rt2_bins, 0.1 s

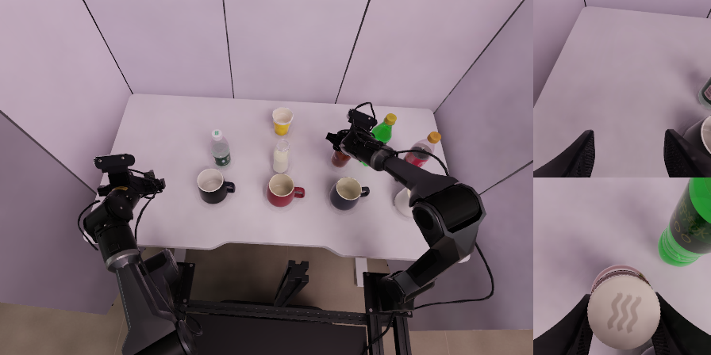R 397 -194 154, 51 -17 -84, -40 -92 -6, 36. L 210 367 243, 73 15 -66, 19 -98 -1, 49. Camera -125 46 925, 46 0 -89, 5 -100 2

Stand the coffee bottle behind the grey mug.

0 126 127 125 128 129 128 255 128 128 128 128 128 128 127
